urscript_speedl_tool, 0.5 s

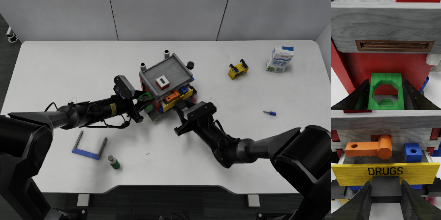R 52 738 362, -53 33 78, 83 0 56, 30. L -66 744 395, 72 50 48, 56 -1 -83, 32. Camera 840, 0 90 43, 100 0 0

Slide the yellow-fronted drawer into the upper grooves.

speedl(in_tool([0.009, 0.000, 0.026, 0.00, 0.00, 0.00]), a=5) # right
rq_move(255) # right
speedl(in_tool([0.000, 0.000, 0.000, 0.00, 0.00, 0.00]), a=5) # left
rq_move(255) # left
